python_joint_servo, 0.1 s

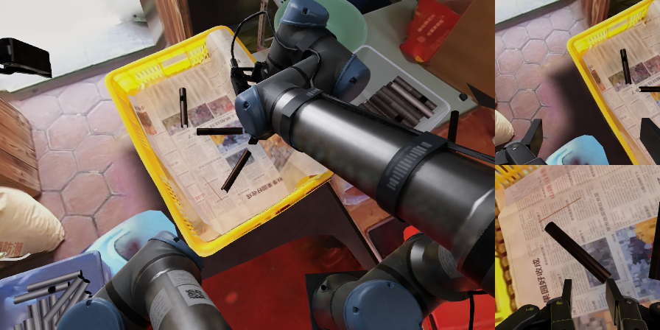R joints -60 -96 -115 -64 112 -70, 411 -47 131, -26 29 -92, 96 18 -21, 33. L joints -45 -53 -110 -85 71 41, 367 309 425, 48 2 -87, 0 -100 -2, 88. Camera 69 4 760, 38 -5 -92, -6 -100 3
right.servo_j([-1.043, -1.670, -2.015, -1.113, 1.962, -1.218])
right.gripper.move(0.033)
left.servo_j([-0.786, -0.918, -1.917, -1.489, 1.241, 0.712])
left.gripper.move(0.088)

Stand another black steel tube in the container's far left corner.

right.servo_j([-1.073, -1.765, -1.936, -1.213, 1.995, -1.781])
right.gripper.move(0.044)
